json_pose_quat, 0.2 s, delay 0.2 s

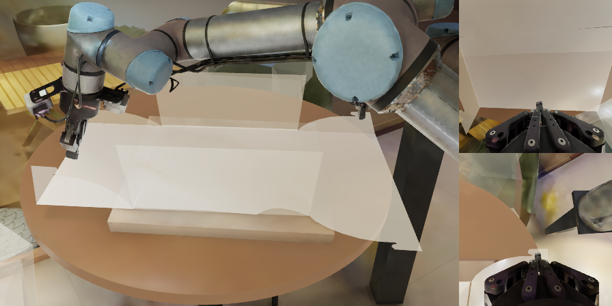R 231 -171 53, -6 -13 -99, -100 7 5, 0. L 885 10 55, 29 -11 -95, 9 99 -9, 0. Camera 589 906 604, -3 -85 -52, -100 3 1
{"right": {"position": [0.231, -0.171, 0.053], "rotation": [0.068, 0.681, -0.729, 0.028], "gripper": 0.000}, "left": {"position": [0.885, 0.010, 0.055], "rotation": [0.147, 0.038, 0.987, -0.049], "gripper": 0.000}}

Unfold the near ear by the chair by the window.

{"right": {"position": [0.230, -0.186, 0.040], "rotation": [0.068, 0.681, -0.729, 0.027]}, "left": {"position": [0.885, 0.009, 0.067], "rotation": [0.148, 0.038, 0.987, -0.050]}}
